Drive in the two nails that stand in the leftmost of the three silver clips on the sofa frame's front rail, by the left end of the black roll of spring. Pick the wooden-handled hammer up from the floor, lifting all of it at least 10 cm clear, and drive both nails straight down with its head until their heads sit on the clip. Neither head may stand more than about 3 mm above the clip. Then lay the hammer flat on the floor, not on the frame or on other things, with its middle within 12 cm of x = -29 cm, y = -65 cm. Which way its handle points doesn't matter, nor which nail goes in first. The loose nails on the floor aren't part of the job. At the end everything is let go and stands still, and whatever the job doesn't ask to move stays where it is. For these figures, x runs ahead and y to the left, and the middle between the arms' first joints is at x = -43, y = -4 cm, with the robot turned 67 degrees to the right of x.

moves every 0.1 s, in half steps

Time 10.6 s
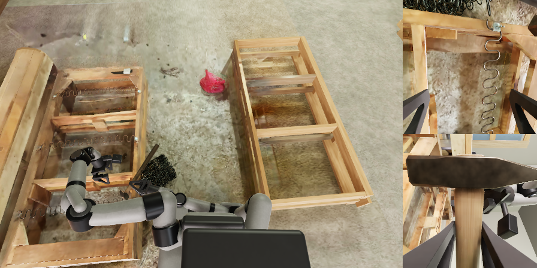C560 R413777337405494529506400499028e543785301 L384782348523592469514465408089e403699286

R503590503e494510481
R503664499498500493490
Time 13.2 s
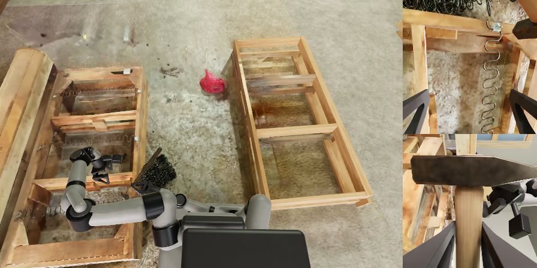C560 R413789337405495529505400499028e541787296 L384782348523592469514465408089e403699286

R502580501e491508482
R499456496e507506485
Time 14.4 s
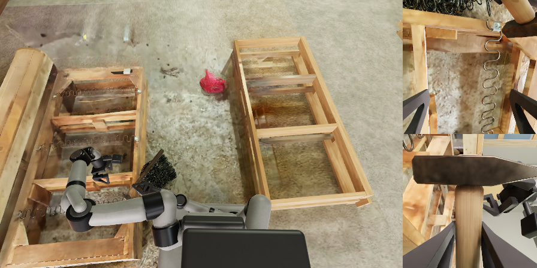C560 R413789338405498530502400500028e541788294 L384782348523592469514465408089e403699286

hold
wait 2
R506474494506484506490
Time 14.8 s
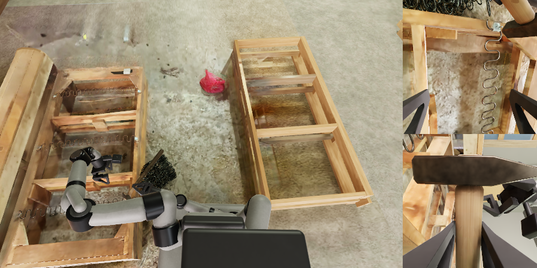C560 R413789336404498527502400500028e541788295 L384782348523592469514465408089e403699286

R514448488510468514490
R515454501511480512490
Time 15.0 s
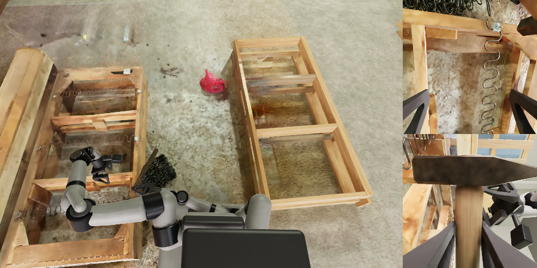C560 R414784334401493515507400497028e543787299 L384782348523592469514465408089e403699286

R508476520504500506490
R503562509
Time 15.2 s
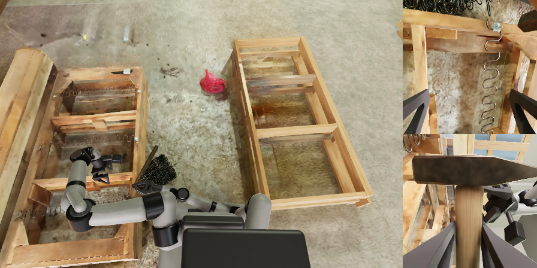C560 R415783335402490515509401495028e543786300 L384782348523592469514465408089e403699286

R503630503
R503548503
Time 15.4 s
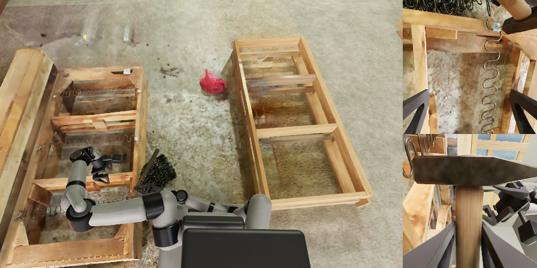C560 R415795335402491516508400496028e541786300 L384782348523592469514465408089e403699286

R503414503
R498388506e509504490
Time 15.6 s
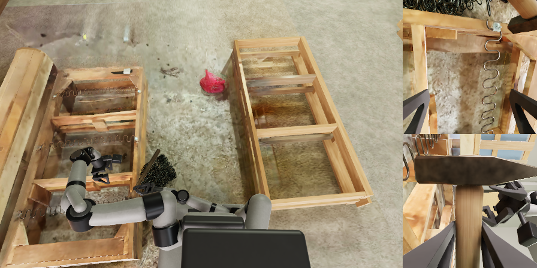C560 R415785335401491515508400496028e543787299 L384782348523592469514465408089e403699286

R501448509504502506490e497506491
R504584506
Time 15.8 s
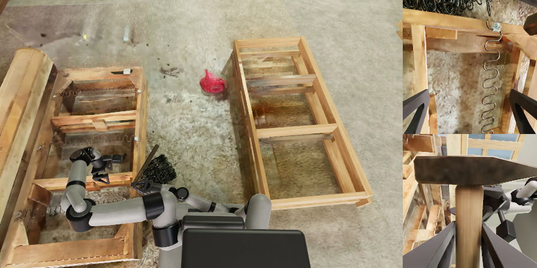C560 R414782336402489515511401494028e542787299 L384782348523592469514465408089e403699286

R504656499
R503550503
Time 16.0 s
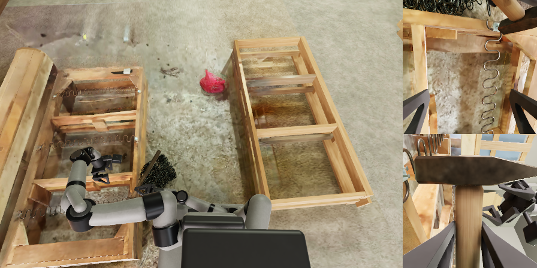C560 R415797335401492515507400495028e541787298 L384782348523592469514465408089e403699286

R501404503
R499390504e511504491
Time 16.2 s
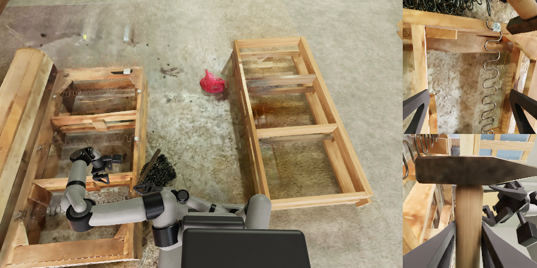C560 R414785335402491515508400495028e542787297 L384782348523592469514465408089e403699286

R502452507e499504491
R504586506
